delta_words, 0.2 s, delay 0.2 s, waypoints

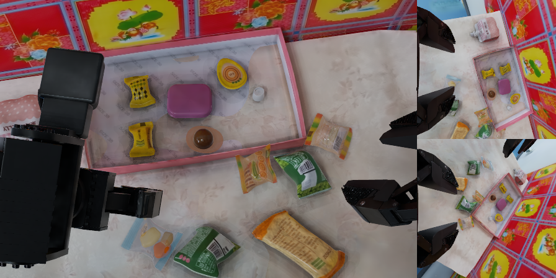R 176 662 271, -48 79 39, 62 0 78, 63. L -122 688 244, 6 94 35, 99 -1 -16, 74. Camera 790, 0 91 41, 100 0 0

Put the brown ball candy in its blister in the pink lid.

R right 1 away 1 tipaway 0 open 1 L left 54 up 18 near 52 tipaway 4 cw 6 tipright 1 open 8
